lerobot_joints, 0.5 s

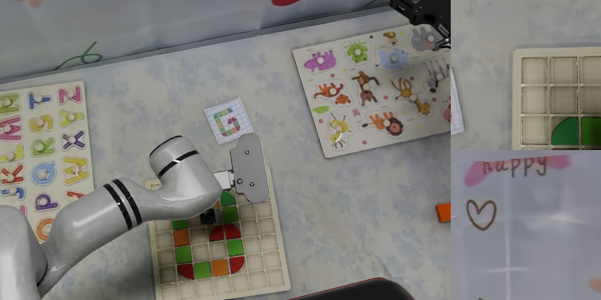R joints 10 115 -55 -86 -109 -50 122, 519 -332 239, 94 24 -24, 24 -97 -2, 64. L joints -65 -104 143 73 116 70 -155, 314 41 21, 6 -9 -99, -99 11 -7, 31. Camera 127 58 976, 27 -7 -96, -24 -97 0
{"right_j1.pos": 9.8, "right_j2.pos": 115.3, "right_j3.pos": -55.3, "right_j4.pos": -86.3, "right_j5.pos": -109.1, "right_j6.pos": -50.4, "right_j7.pos": 121.6, "right_grip.pos": 100, "left_j1.pos": -65.3, "left_j2.pos": -104.0, "left_j3.pos": 143.4, "left_j4.pos": 72.8, "left_j5.pos": 116.4, "left_j6.pos": 69.8, "left_j7.pos": -155.1, "left_grip.pos": 48}

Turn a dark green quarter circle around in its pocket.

{"right_j1.pos": 9.8, "right_j2.pos": 115.3, "right_j3.pos": -55.3, "right_j4.pos": -86.3, "right_j5.pos": -109.1, "right_j6.pos": -50.4, "right_j7.pos": 121.6, "right_grip.pos": 100, "left_j1.pos": -72.2, "left_j2.pos": -108.4, "left_j3.pos": 138.2, "left_j4.pos": 61.7, "left_j5.pos": 112.4, "left_j6.pos": 78.0, "left_j7.pos": -180.4, "left_grip.pos": 46}
